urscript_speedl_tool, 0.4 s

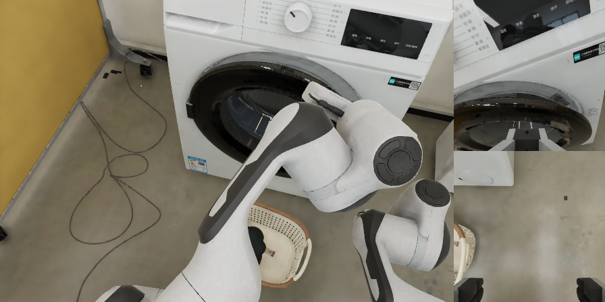R 415 1083 367, 0 100 0, 97 0 -25, 78. L 232 691 496, 1 64 77, 88 36 -31, 0. Camera 1393, 0 87 50, 100 0 0

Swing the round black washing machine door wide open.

speedl(in_tool([0.000, 0.000, 0.000, 0.00, 0.00, 0.00]), a=5) # right
rq_move(0) # right
speedl(in_tool([0.058, 0.036, 0.112, 0.06, -0.20, 0.05]), a=5) # left
rq_move(255) # left
